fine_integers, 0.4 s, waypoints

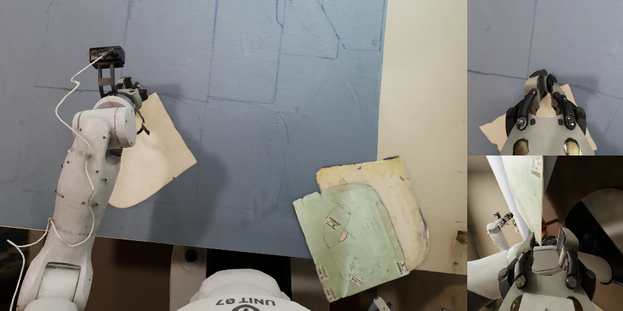R -24 -314 12, 73 42 -54, -47 -26 -84, 44. L 502 286 27, 54 8 -84, 10 -99 -3, 0. Camera 300 -2 865, 4 4 -100, 0 -100 -4
-2358,-31357,1232,-18989,11095,-6079,4431,50158,28642,2664,-29578,-1293,-8660,0

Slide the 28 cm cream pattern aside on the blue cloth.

-2203,-31316,133,-18958,11108,-6099,4500,50164,28631,2665,-29572,-1283,-8666,0
